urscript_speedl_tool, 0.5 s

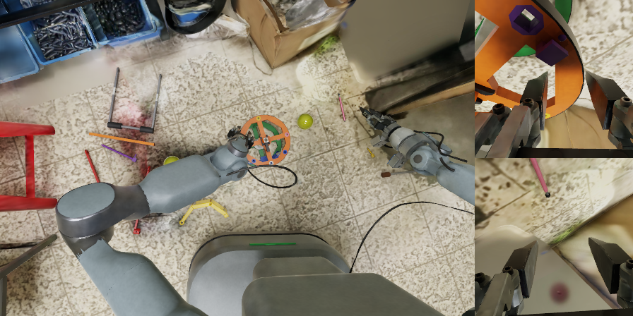R 581 954 232, -27 67 69, -94 -34 -3, 49. L 112 974 150, 24 86 44, -88 0 47, 34. Camera 1105, 9 100 5, 100 -9 0

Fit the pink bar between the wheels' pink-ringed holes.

speedl(in_tool([0.092, -0.017, 0.160, 0.24, 0.01, -0.67]), a=5) # right
rq_move(130) # right
speedl(in_tool([0.000, 0.000, 0.000, 0.00, 0.00, 0.00]), a=5) # left
rq_move(168) # left
